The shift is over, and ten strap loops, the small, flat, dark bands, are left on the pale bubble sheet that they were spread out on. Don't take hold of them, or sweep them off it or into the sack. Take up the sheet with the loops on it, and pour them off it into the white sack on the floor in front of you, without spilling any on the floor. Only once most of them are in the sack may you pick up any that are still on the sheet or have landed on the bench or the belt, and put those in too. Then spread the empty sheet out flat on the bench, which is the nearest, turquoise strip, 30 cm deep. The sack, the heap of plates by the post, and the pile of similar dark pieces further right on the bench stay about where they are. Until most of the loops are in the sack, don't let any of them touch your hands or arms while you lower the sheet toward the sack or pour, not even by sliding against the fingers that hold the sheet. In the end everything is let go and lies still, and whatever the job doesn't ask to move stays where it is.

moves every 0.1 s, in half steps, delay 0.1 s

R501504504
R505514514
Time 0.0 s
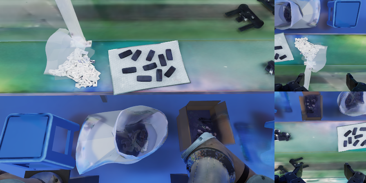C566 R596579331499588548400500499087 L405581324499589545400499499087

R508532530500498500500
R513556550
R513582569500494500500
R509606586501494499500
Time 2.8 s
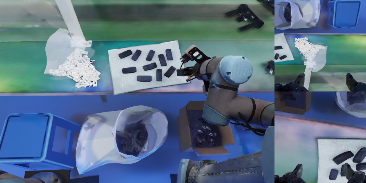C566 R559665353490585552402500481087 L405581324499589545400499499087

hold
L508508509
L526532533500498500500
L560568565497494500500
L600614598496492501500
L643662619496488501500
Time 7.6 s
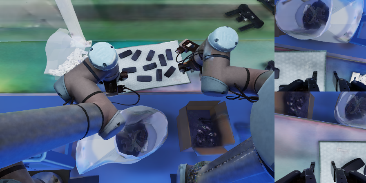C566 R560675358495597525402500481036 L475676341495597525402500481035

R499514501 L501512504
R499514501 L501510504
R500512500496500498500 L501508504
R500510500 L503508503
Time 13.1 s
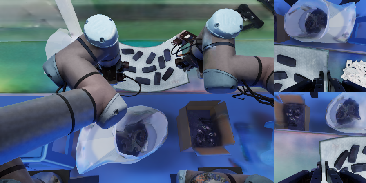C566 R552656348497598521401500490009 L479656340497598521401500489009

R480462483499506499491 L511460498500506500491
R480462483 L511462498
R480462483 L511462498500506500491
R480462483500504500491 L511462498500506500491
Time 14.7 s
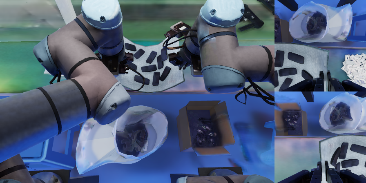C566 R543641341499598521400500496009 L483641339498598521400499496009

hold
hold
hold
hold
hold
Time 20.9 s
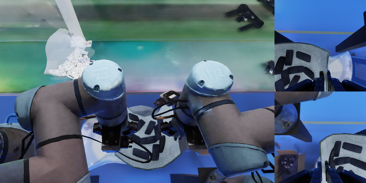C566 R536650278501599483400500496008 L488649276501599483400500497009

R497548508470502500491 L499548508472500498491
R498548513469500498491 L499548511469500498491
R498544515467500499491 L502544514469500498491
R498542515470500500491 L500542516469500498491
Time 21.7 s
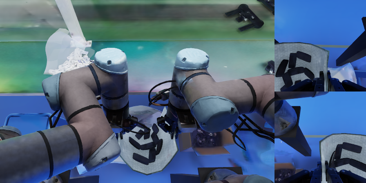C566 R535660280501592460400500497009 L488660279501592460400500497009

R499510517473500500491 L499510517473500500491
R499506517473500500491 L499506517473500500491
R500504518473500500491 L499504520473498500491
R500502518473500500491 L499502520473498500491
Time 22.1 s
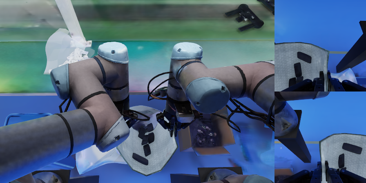C566 R535661282502586450400500496008 L488661281501587450400500497009

R499500520473500500491 L499500520473498500491
R499498520475502498491 L497498518475500498491
R498498515480502499491 L498498515480500499491
R499498514482502500491 L499498514482500500491
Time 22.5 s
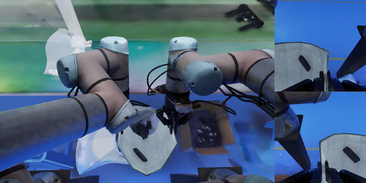C566 R535661284502580441400500497009 L488661283502581441400500497009

R499498514484500500491 L498498513483500499491
R501498513484500500491 L498498513483500499491
R501498510487500501491 L498498510486500499491
R501498510489500499491 L498498510487500501491
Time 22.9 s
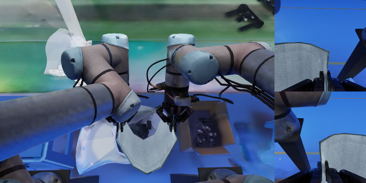C566 R535661286502576435400500497009 L488660285502576435400500497009

R499498508489500499491 L499498508489500499491
R499498508489500499491 L499498508489500499491
R499498508489500499491 L499498508489498499491
R499498508490500501491 L498498507490498501491
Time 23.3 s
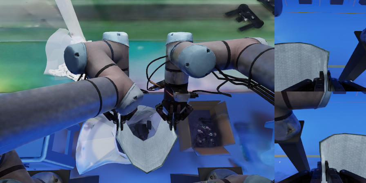C566 R535660287502573432400500497009 L487660286502573432400500497009

R499498508490500501491 L498498507490498501491
R499498508492500499491 L498498507492500499491
R499498508492502499491 L498498507492500499491
R499498508492502499491 L498498507492500499491
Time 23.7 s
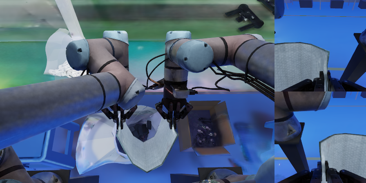C566 R535660288503570429400500496009 L487660287502570429400500497009

R499498508492502499491 L499498508492500499491
R499498508492500499491 L498498507492500499491
R499498508492500499491 L498498507492500499491
R501498507492500499491 L498498507490500501491
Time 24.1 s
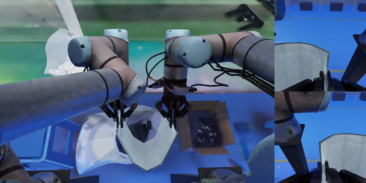C566 R535660289503568426400500497008 L487659288502568426400500497008

R501498507492500499491 L498498507490500501491
R500498506493500501491 L500498506493500501491
R501500504
hold
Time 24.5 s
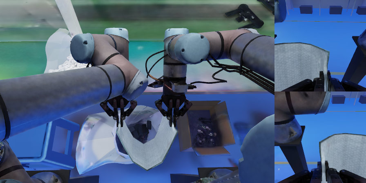C566 R535659290503565424400500497009 L487659288502565424400500497008

hold
hold
hold
hold
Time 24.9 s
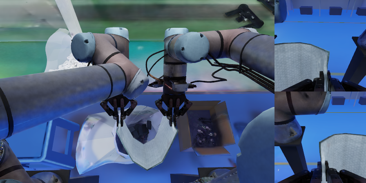C566 R535659290502564423400500497008 L487659289502564424400500497008

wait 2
R502496496504500499491 L496498496503500500491
R506492492508500501491 L493494493508500501491
R512486487517500501491 L487488485517500501491
R520480480524500500491 L481482479524500500491
R524478476530500500491 L479478476530500500491
R524478476530500500491 L477476475530500500491
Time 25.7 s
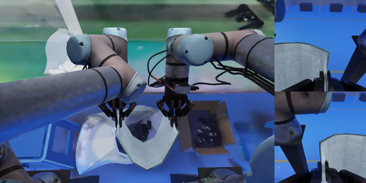C566 R536658289502569427400500497009 L486658287502569427400500497008

R527478476533500501491 L477476475533500501491
R528476475533500501491 L475476474533500501491
R530476476535500501491 L475476474535500501491
R531476475537500499491 L473476476538500501491
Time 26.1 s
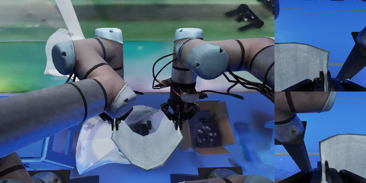C566 R539655286502578437400500497008 L483655284502577437400500497009

R533478476538500501491 L473478476541500501491
R534480478541500501491 L472478477541500501491
R537480481544500501491 L471480480544500501491
R538482482547500501491 L471480480547500501491
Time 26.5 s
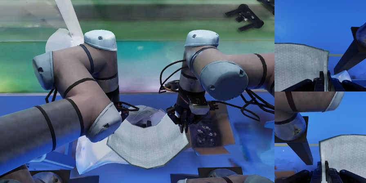C566 R543652283501587450400500497008 L480652281501587450400500497009

R539484487551500500491 L471484486551500500491
R542486490554500500492 L472486490554500500491
R541492498557500501491 L475492498557500501491
R542498505558500502491 L477496504558500502491
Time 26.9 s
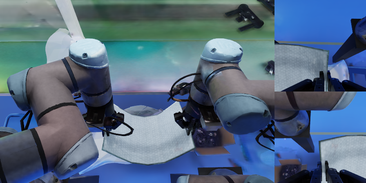C566 R547650282501595469400500497008 L477650279500595469400499497009

R540506515555500502491 L484504515557500501491
R538512522552500502491 L487510522554500500491
R535514528545500500491 L494514529545500500491
R532516533540500500491 L497516532540500500491
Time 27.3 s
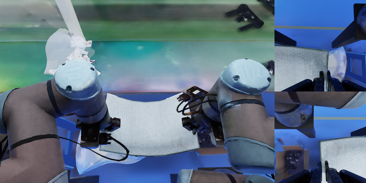C566 R552650283500600492400499497008 L474650281499600492400499497008

R529518536534500499491 L501516537534500499491
R528518537530500500491 L503516537530500500491
R526518538524500500491 L505516539524500500491
R526518538521500500491 L508516539521500500491
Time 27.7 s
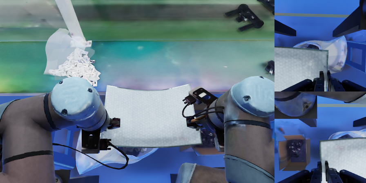C566 R556652288500600507400500497008 L474652285499600507400500497008

R523518538518500500491 L508516539518500500491
R523518538516500500491 L510518539516500500491
R522518540513500499491 L510518539514500501491
R522518540511500501492 L512518540511500501491
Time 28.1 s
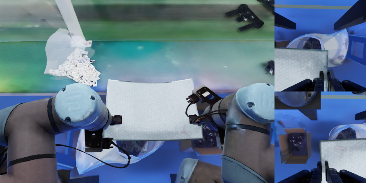C566 R559654292500599515400500497008 L475654290500599515400500497008

R520518541508500501491 L512518540508500501491
R520518541506500500491 L513518542506500500491
R520518541506500500491 L513518542
R519518539 L515518541506500500491
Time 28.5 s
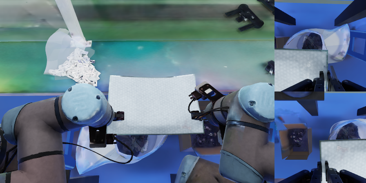C566 R561656297499598519400500497008 L477656294499598519400500497008

R518518538 L517516541
R518518538 L517516541
R518518538 L519514542
R519518539 L519514542
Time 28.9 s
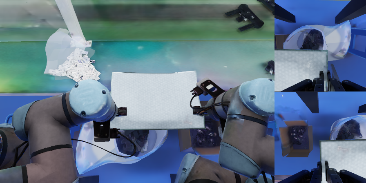C566 R564658302499598521400500497008 L478658299499598521400500497008

R517518541 L517514544
R517518541 L517514544
R516516542 L517514544
R516516542 L517514544
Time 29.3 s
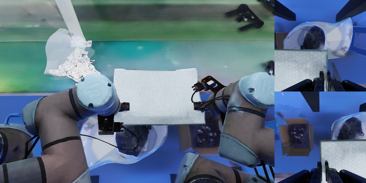C566 R566660307499598520400500497008 L480660304499598521400499497008

R514514543 L514514543
R514514543 L514514543
R513514545 L513514545
R513514545 L513512545
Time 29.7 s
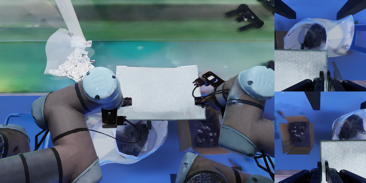C566 R568662312499598520400500497008 L482662309499598521400499497008

R513514545 L513512545
R513514545 L513512545
R511512546 L513512545
R511512546 L511512546
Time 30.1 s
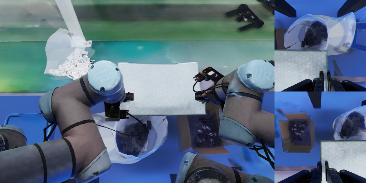C566 R569664317499598520400500497008 L484663315499598521400499497008

R509512546 L511512546
R509512546 L510512547
R509512546 L510510547
R509510546 L510510547
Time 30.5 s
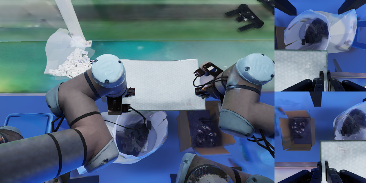C566 R570665323499598520400500497008 L485665320499598521400500497008

R509510546 L509510546
R507510547 L509510546
R507510547 L507510547
R506510546 L507510547
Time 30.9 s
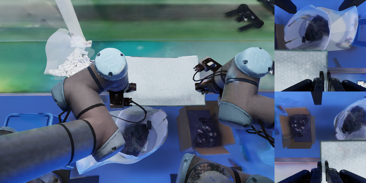C566 R571666328499598520400500497008 L486666326499598521400500497008

R504510547 L507510547
R504510547 L506510549
R504510547 L506510549
R504510547 L506510549
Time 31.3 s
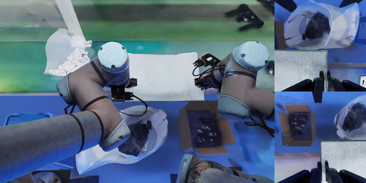C566 R572668334499598520400500497008 L486668331499598521400500497008

R504512547 L504510547
R504512547 L504510547
R504514547 L506512546
R504514544 L506514546
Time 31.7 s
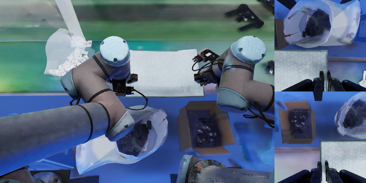C566 R573669340499598520400500497008 L487669337499598521400500497008

R504510534 L504510534
R502510533 L504510534
R504512531 L502510533
R503510527 L503510527
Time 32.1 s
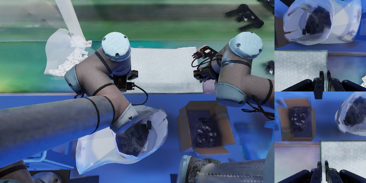C566 R573671344499598520400500497008 L487671341499598521400500497008

R503512527 L503512527
R501512526 L503512527
R501512526 L503512527
R502510520 L503510521
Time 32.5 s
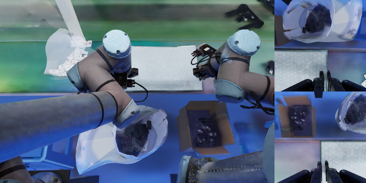C566 R573672348499598520400500497008 L487672345499598521400500497008

R502510520 L502510520
R502510517 L502510517
R502510517 L502510517
R500510516 L502510517
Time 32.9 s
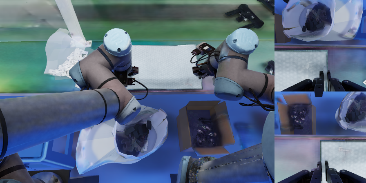C566 R574673350499598520400500497008 L488674347499598521400500497008

R500510516 L502510514
R501510513 L502510514
R501510513 L502508511
R501508510 L501508510
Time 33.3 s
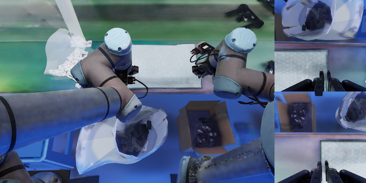C566 R574675352499598520400500497008 L488675349499598521400500497008

R501508510 L501508510
R501508507 L499508508
R501506507 L501506507
R500506506 L501506507
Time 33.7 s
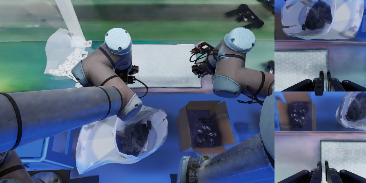C566 R574676353499598520400500497008 L488676350499598521400500497008

R500506506 L501506507
R500506506 L501506507
R500504506 L500504506
R501504504 L501504504
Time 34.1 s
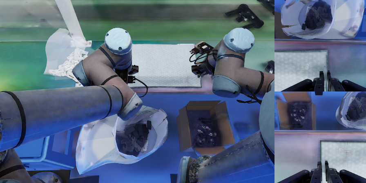C566 R574677353499598520400500497008 L488677351499598521400500497009

R501504504 L501504504
R501506504 L501506504
R501506504 L501506504
R500506503 L500506506
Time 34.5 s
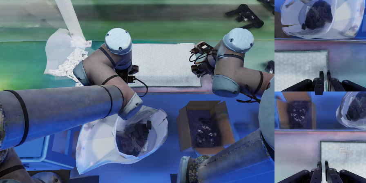C566 R574677354499598520400500497008 L488677351499598521400500497009

R500506503 L500506506
R500506503 L500504503
R500504503
hold
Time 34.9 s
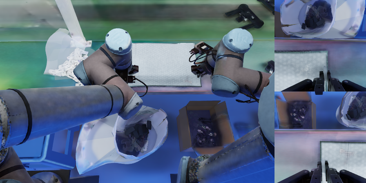C566 R574678354499598520400500497008 L488678352499598521400500497009

hold
hold
hold
hold
hold
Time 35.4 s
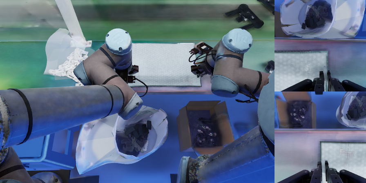C566 R574678354499598520400500497008 L488678352499598521400500497009

R500500500500500500515 L500500500500500500515
R500500500500500500515 L500500500500500500515
R500500500500500500516 L500500500500500500515
R500500500500500500515 L500500500500500500515
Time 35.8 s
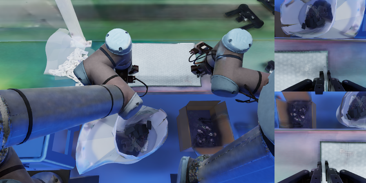C566 R574678355499598521400500497010 L488678352499598521400500497013

R500500500500500500512 L500500500500500500506
hold
hold
hold
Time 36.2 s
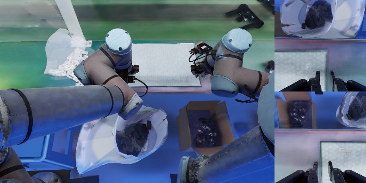C566 R574678355499598520400500497024 L488678352499598521400500497023

hold
hold
hold
hold
R500494500500500500510 L500496500500500500511
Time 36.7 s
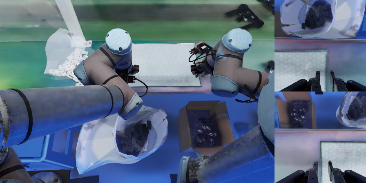C566 R574678355499598521400500497024 L488678352499598521400500497023

R500488500500500500510 L500490500500500500511
R499480499500500500521 L499480499500500500521
R500470497503500500521 L499470499500500500521
R499464496503500500526 L500462497501500499522
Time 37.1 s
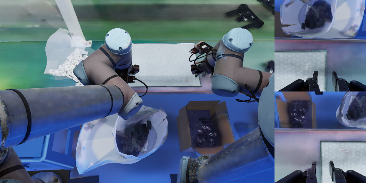C566 R574677354499598520400500497032 L488678351499598521400500497034

R499460496503500500522 L502458496501500499521
R500458494503500500525 L502456496503500500523
R501458492503500500521 L503454495503500500521
R501456492504500502525 L502454493504500499523
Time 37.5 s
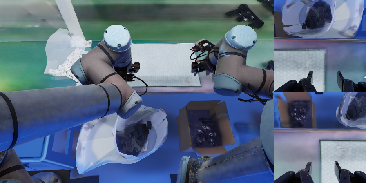C566 R574673354499598522400500497053 L487673351499598521400500497054

R502456490506500500521 L503454492506500500521
R501458489506500500526 L502454490506500500522
R501460486506500500522 L502456487506500500521
R501460486506500500515 L501458486506500500512
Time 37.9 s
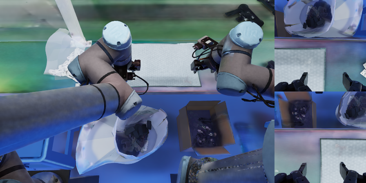C566 R574667353499597524400500497074 L488668350499597524400500497076

R500460484506500500511 L501458486507500499511
R500460484506500500500 L501458486508500501500
R501462483506500500500 L500460484508500501500
R500466484506500500500 L501464486507500502500
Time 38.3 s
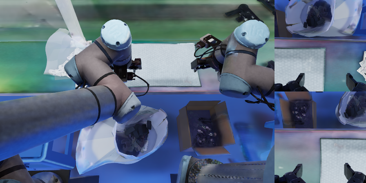C566 R574663352499596526400500497087 L488663349499596526400500496087

R501472486506500500500 L501470486
R501480489 L499478490
R501488492 L499486493
R500494494 L499492496
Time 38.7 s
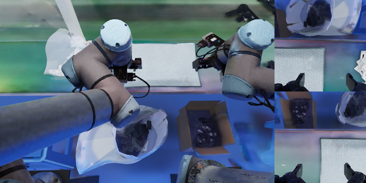C566 R574659350499596529400500497087 L488659347499596529400500496087

R499498496 L500496497
hold
hold
hold
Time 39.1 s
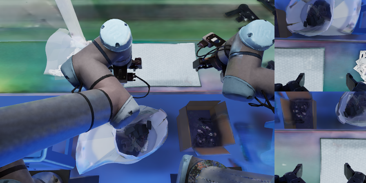C566 R574658350499596529400500497087 L488658347498596529400499496087

hold
hold
hold
hold
